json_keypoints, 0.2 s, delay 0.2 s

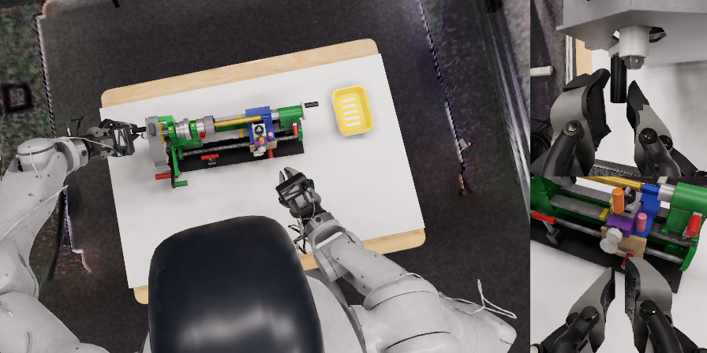R 329 -134 154, 88 32 -34, 34 -94 0, 7. L 515 213 110, 31 -73 -61, -88 3 -48, 13. Camera 155 -49 1361, 14 -3 -99, -20 -98 0
{"right": {"points": [222.7, -171.8, 195.1, 324.3, -121.0, 153.9, 333.4, -146.6, 154.0]}, "left": {"points": [477.6, 300.6, 183.4, 500.8, 213.9, 102.1, 529.4, 213.0, 117.7]}}

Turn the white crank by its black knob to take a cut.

{"right": {"points": [222.7, -171.8, 195.1, 324.4, -121.4, 153.9, 333.3, -146.2, 154.0]}, "left": {"points": [482.8, 300.3, 196.2, 509.4, 213.4, 116.8, 532.2, 212.8, 129.4]}}
